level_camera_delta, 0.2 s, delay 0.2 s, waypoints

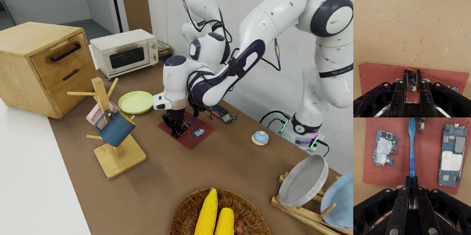R 90 595 690, -19 96 -21, -81 -3 58, 9. L -5 623 590, 0 100 0, -79 0 61, 18. Camera 638, 0 67 75, 100 0 0

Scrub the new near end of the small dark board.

R499502501492541492491 L500505500500500499482
